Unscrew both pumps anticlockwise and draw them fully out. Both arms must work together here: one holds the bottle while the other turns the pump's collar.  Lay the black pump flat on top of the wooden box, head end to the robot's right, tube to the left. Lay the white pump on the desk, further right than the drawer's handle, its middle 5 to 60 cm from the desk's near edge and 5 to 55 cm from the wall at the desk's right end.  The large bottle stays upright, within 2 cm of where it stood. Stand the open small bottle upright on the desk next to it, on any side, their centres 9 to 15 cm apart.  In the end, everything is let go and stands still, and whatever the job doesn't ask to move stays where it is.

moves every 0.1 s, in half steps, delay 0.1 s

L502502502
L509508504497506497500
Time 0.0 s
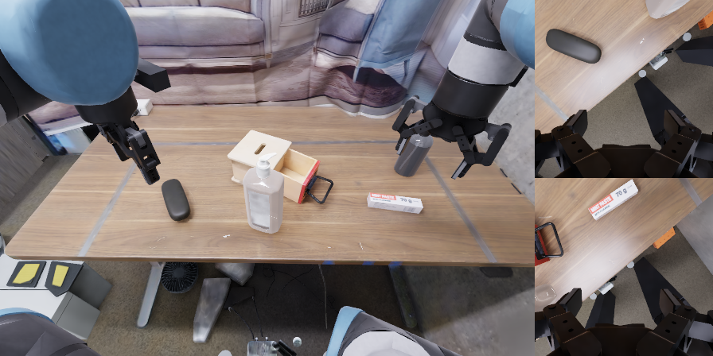C546 R567578331500600498573499432085 L440578331500600497575498434085

L521518510494512491500
L530530514491520486500
L539540520490524482500
L546550523489528478500
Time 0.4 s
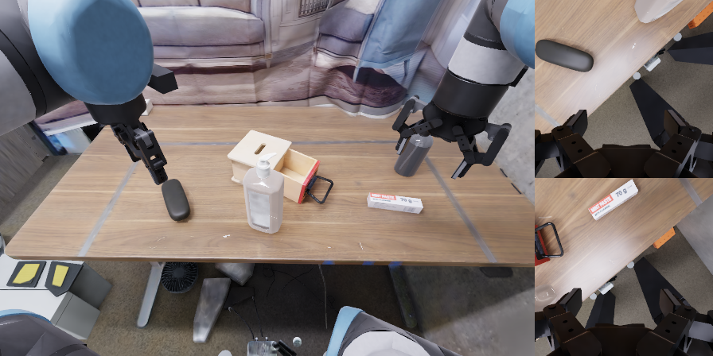C546 R567578331500600498573499432085 L444581333506600493569491428085

L553556525488532472500
L555562527489536468500
L555566529492540463500
L556570531495540460500
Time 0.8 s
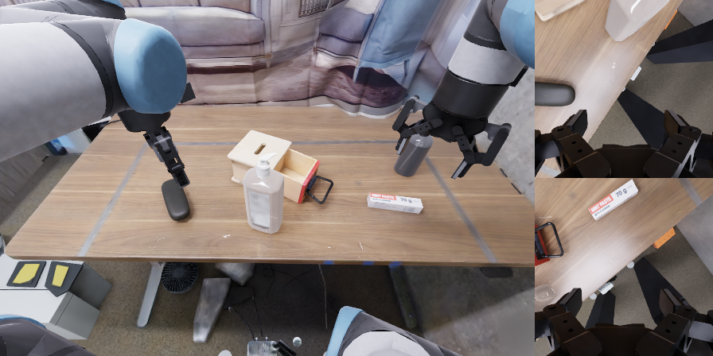C546 R567578331500600498573499432085 L454590338521597485550476417085

L556570531498540455500
L554570531500538455500
L550568530504538452500
L544566531508536451500
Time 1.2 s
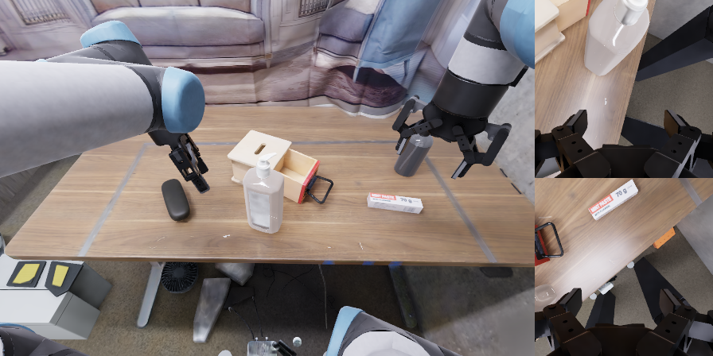C546 R567578331500600498573499432085 L465601345542588477519466408085

L539564530514532450500
L533560528516528451500
L528556525518524453500
L521550522519522457500
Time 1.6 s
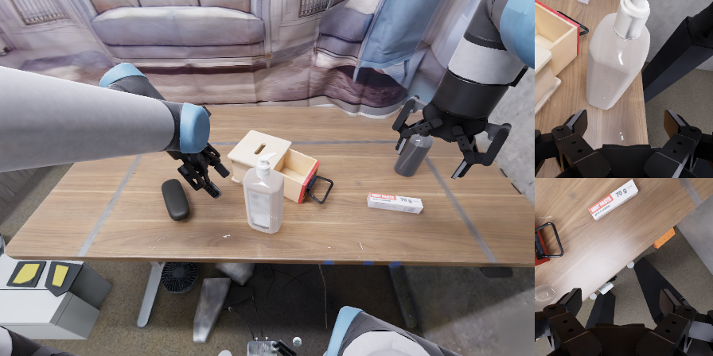C546 R567578331500600498573499432085 L472612351562574474491474404085

L516544519520518461500
L511538514519514465500
L508534510516510470500
L504528507513506475500
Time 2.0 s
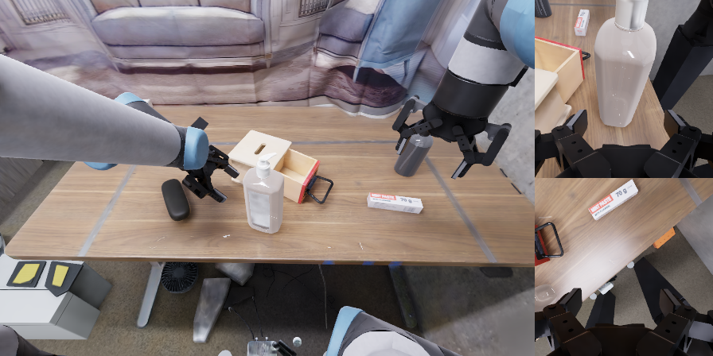C546 R567578331500600498573499432085 L475618355576560475475491404085

L501522506510504481500
L500514500506502489500
L499510496
L499506494
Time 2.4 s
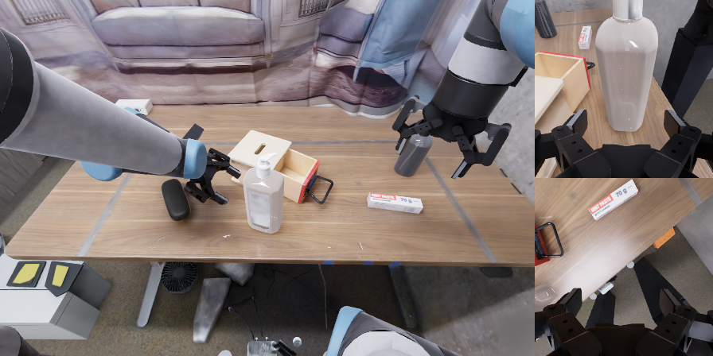C546 R567578331500600498573499432085 L476621357582553477472500404085

L499506494
L499506494
L499506494
L499504496
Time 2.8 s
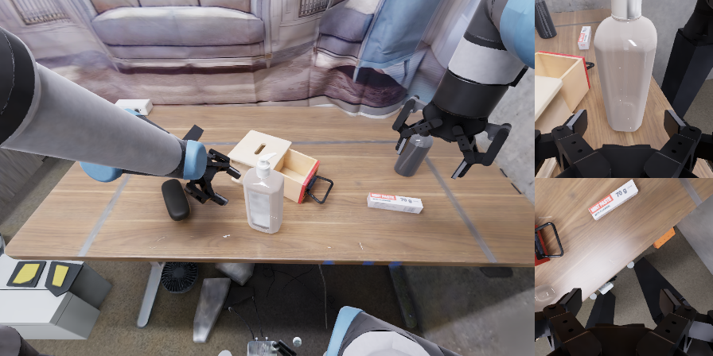C546 R567578331500600498573499432085 L476621357582553477472500404085

hold
R491502506500502502500
R466506522498506511500
R429514542497512523500
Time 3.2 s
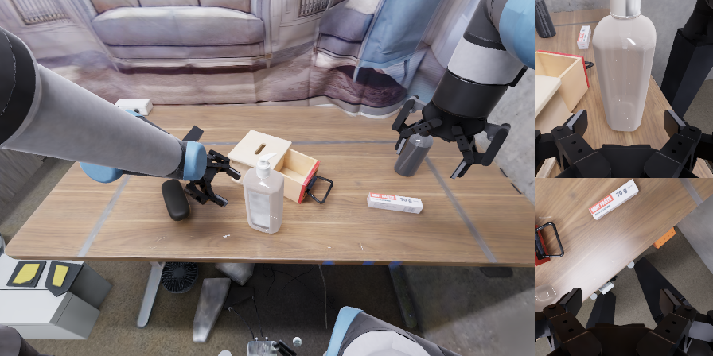C546 R566578332499600498572500431085 L476622356582553476472500404085

R391518561493518534500
R360522570487524542500
R337520571479528546500
R324520565473530545500
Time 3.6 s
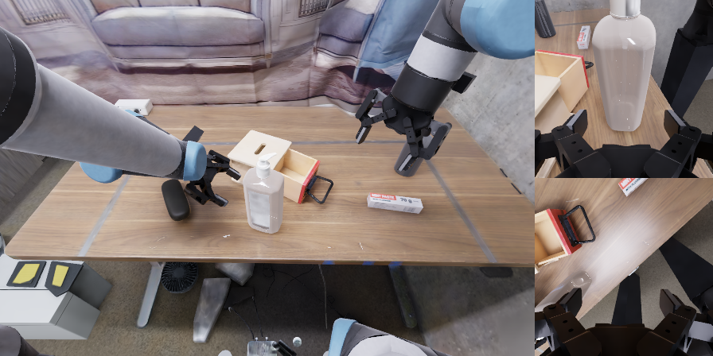C546 R547581343478597494563510423085 L476622356582553476472500404085

R320518556468530542500
R327516544464528539500
R349514531464524532500
R382510520468518523500
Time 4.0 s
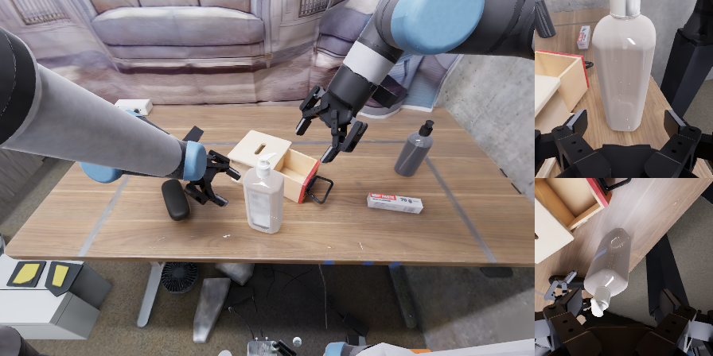C546 R516584352451586483545507411085 L476622356582553476472500404085

R423506513480512513500
R464502506489506506500
R490500500
hold
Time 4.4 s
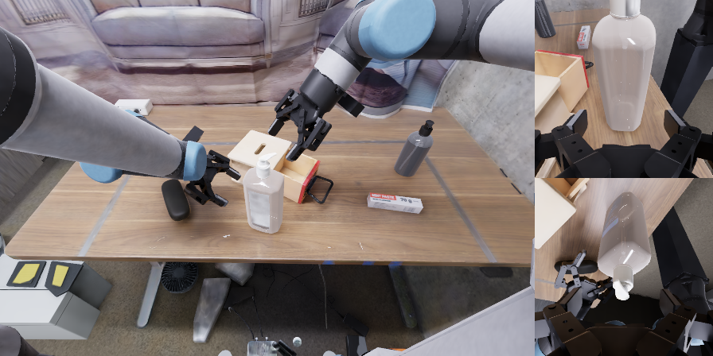C546 R503585354443579477538500407085 L476622356582553476472500404085

hold
hold
R495506497 L510502498
R490512494 L520502496500502498500
R486518491 L527502494499502496500
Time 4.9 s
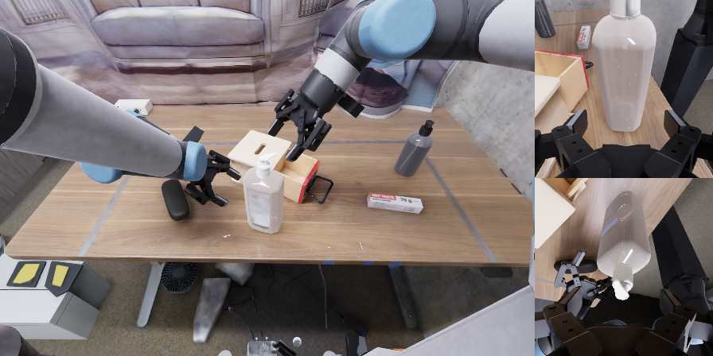C546 R502586354443579477538500407085 L477622356582553476472500404085

R486518491 L529502494499502494500
R486520491500500500465 L529504494
R488520490500500500465 L529504494499500494500
R486520491500500500466 L529504494
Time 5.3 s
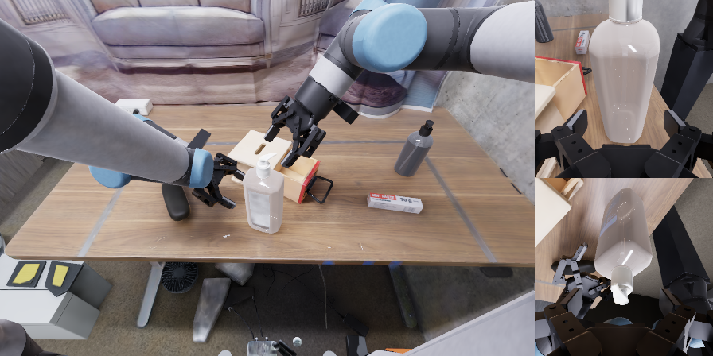C546 R500589353443579477538500407076 L482623355583550475472499404085

R486518491500500500481 L529504492499500494500
R489512494 L521504493
R490514494 L517504494
R490514494 L518504496502502498500
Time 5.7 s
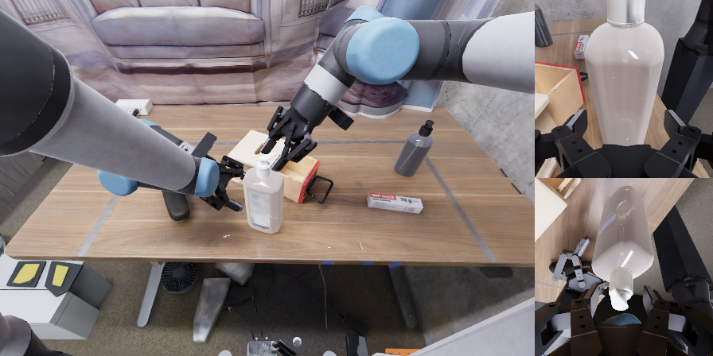C546 R498591352443579477537500407050 L486624353584547475472499404085

R490514494 L520504496
R491512496 L520502496499502496500
R491512496 L518502496
R490514494 L518502496
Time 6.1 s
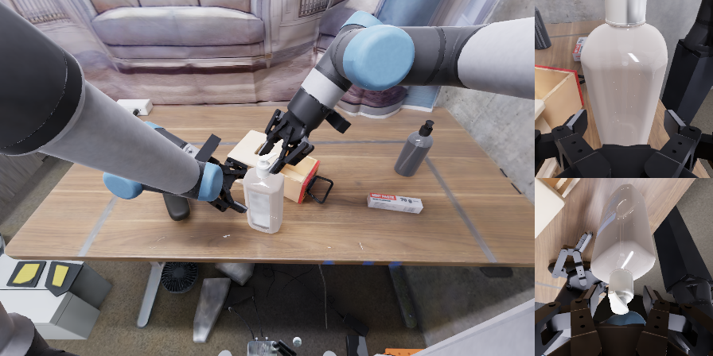C546 R497593351443579477537500407050 L489624353585546474471500404085

R492512493 L514502497502500498500
R493512495 L514502497
R493510495 L512502497
R493510495 L514502497500500498500
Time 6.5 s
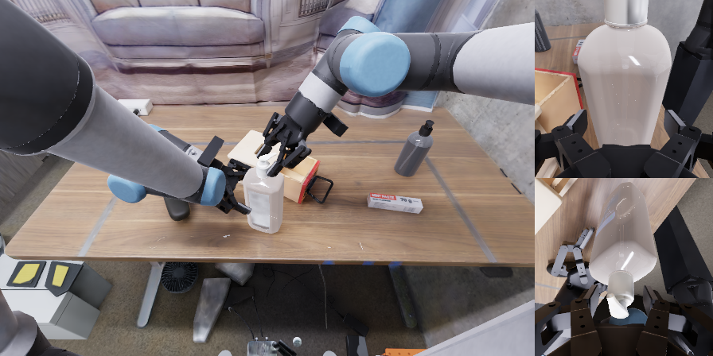C546 R496595351443579477537500407050 L491625352586545474471500404085

R495510495 L511502495
R495510497 L509502496
R495508497 L510502498
R495506497 L508500498
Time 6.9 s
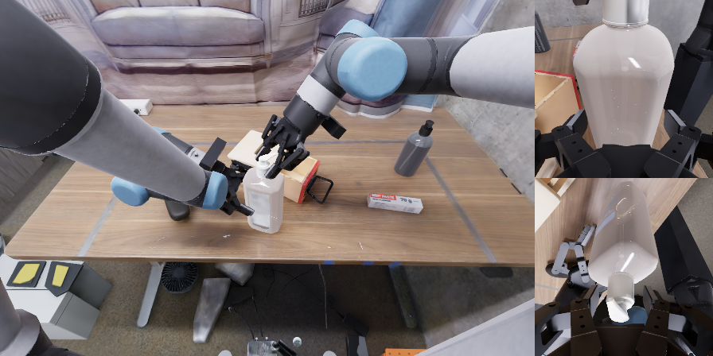C546 R495596351443579477537500407050 L492625352586544475472500404085

R495506495 L508500498500500498500
R495508497 L506500499
R495508497 L508500500
R497508497 L508500498
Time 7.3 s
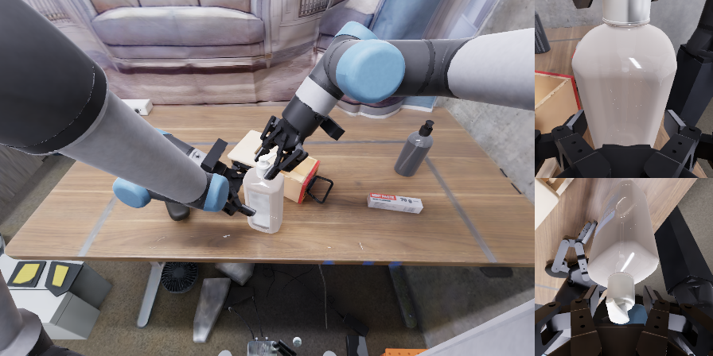C546 R494596351443579477537500407050 L493625351586543474472499404085

R497506495 L508500498
R497508495 L508500498
R495506497 L508500498502502498500
R495506497 L508500498
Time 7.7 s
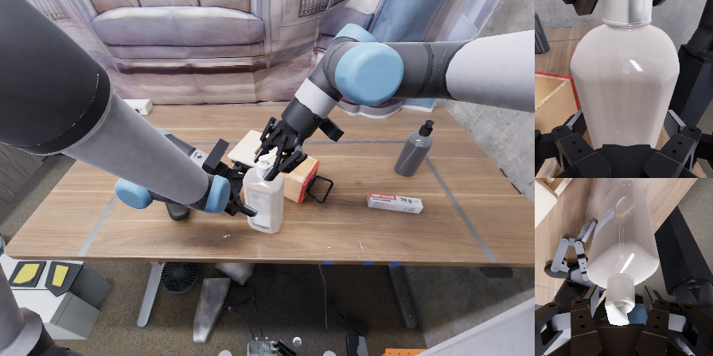C546 R494597350443579477537500407050 L494626351586543474472499404085

R495506497 L508500498
R495506497 L508500498
R497506497 L506500499
R497504497 L504500499500500498460
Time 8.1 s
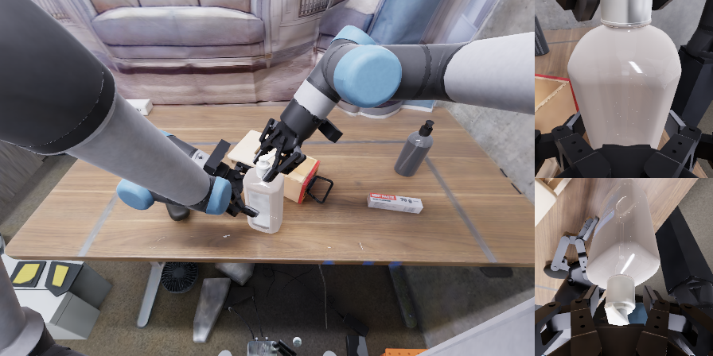C546 R494598350443579477537500407050 L495626351587543474471500404085

R497504497 L504500499500500498460
L502500500500500500460
L502500500500500500460
L500500500500500500460
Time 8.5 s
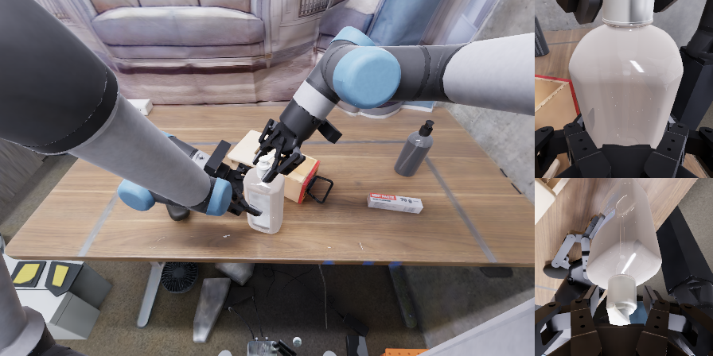C546 R493598350443579477538500407050 L495626351587542474471500404069

L502500500500500500460
hold
hold
hold
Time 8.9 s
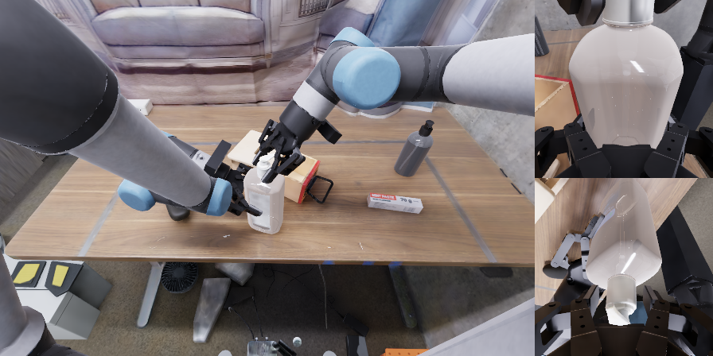C546 R493598350443579477538500407050 L496626351587542474472500404069

hold
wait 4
R500500500500500500460
R500500500500500500460
R500500500500500500460
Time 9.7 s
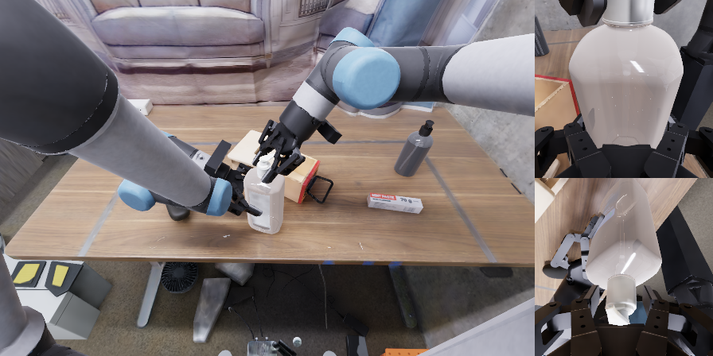C546 R493598350443579477538500407041 L496626351587542474472500404069

R500500500500500500467
R500500500500500500470
R500500500500500500470
R500500500500500500470
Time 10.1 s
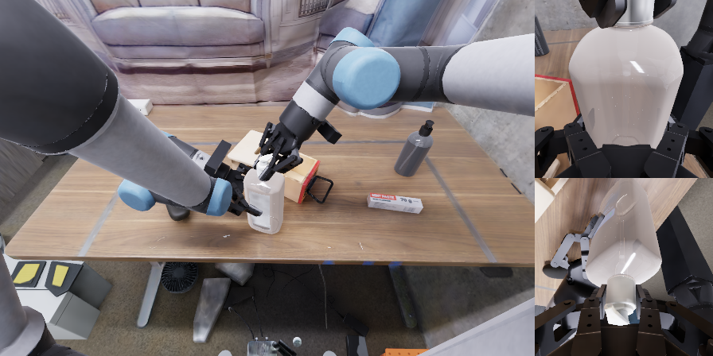C546 R493598350443579477538500407030 L496626351587542474472500404069

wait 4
R506494499500482498490
R505494497500466498490
R505494497500452498490
R502500500505456503490
R502500500507456505490
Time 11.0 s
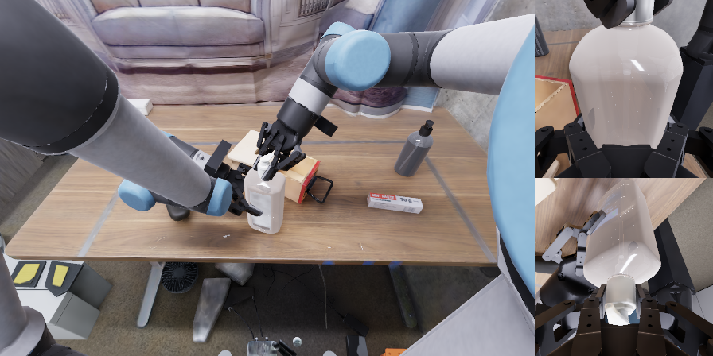C546 R494598349449579466555499417030 L496626351587542474471500404069

R502500500507456505490
R504498499502454498490
R504496499497454495490
R504496499494454493490
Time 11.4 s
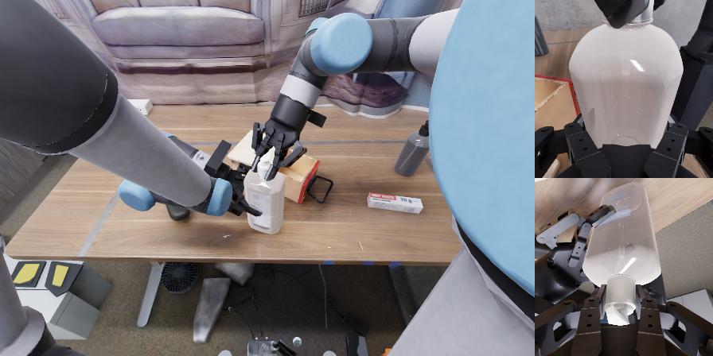C546 R494598349459579455576502435030 L496626351587542474471500404069

R504496499497454497490
R504498499500454498490
R504498499500452500490
R504498499500452500490
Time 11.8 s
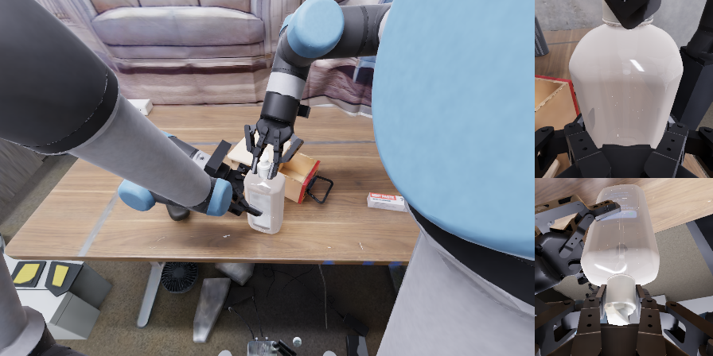C546 R495598348476579444591499459030 L496626351587542474471500404068

R504498499500452500490
R504498501500452500490
R504498501500452500490
R504498501500452500490
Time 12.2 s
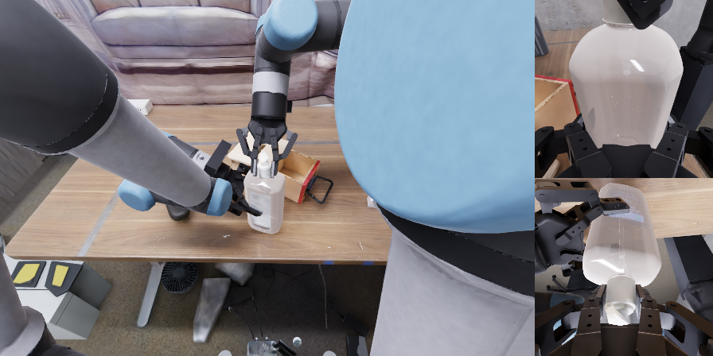C546 R495598348493579439599499488030 L496626351587542474471500404068

R504498501500452500490
R504496501500452498490
R504496501500452498490
R504496501500454500490
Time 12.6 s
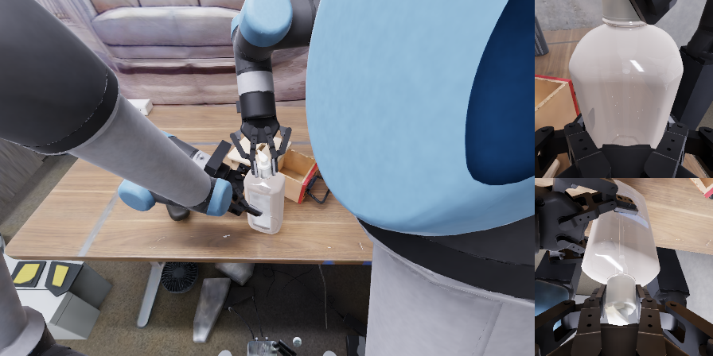C546 R496598348511579440598499518030 L496626351587542474471500404068

R505498503498454500490
R505498503498454500490
R503498503500452498490
R505496503500454500490
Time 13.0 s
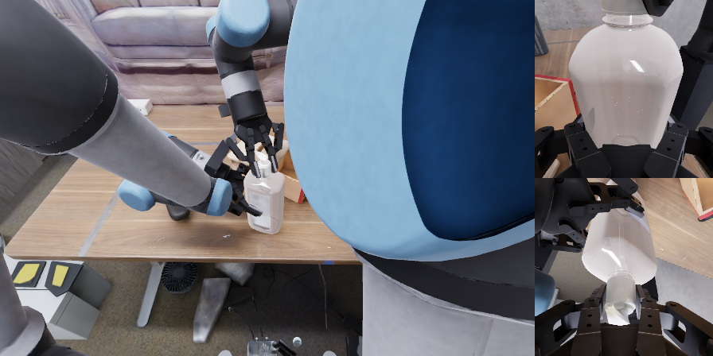C546 R496597349528579445589500545030 L496626351587542474471500404068

R503496503500456500490
R503498503498472500490
R500498502500488500490
hold
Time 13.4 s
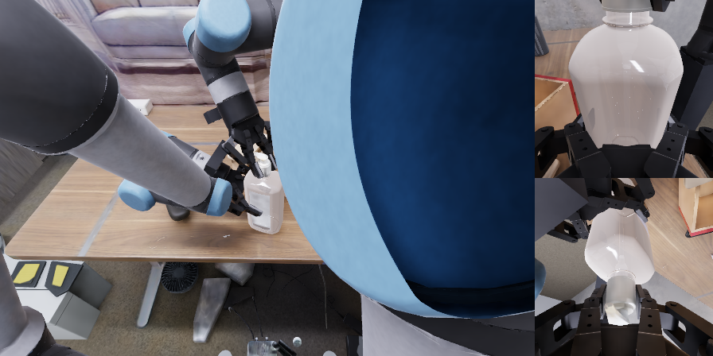C546 R496596349539579453577500564030 L496626351587542474472500404068

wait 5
R502452502500498500490
R502408502
R502372502500496500490
R500370502
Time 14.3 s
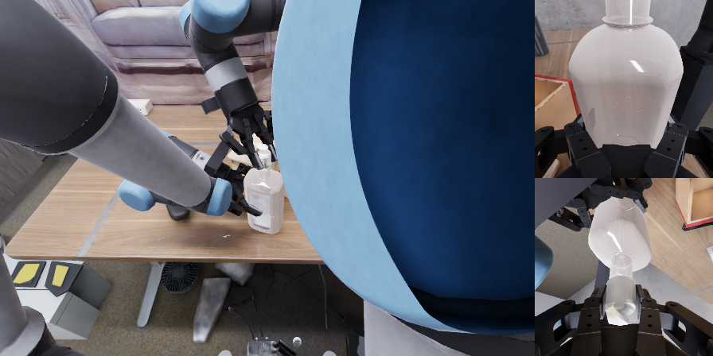C546 R497587349540579453576500565030 L496626351587542474472500404068

R500368502502494500490
R502368502
R502368502502494500490
R502370502
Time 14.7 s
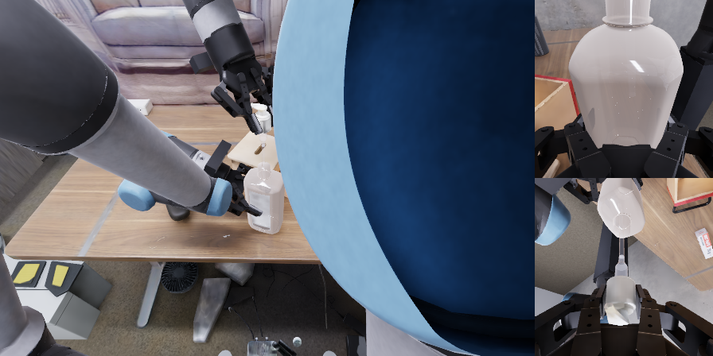C546 R496564349541579454575500567030 L496626351587542474472500404068

R502372502502496502490
R506376501
R535400509514500509490
R561424517526504515490
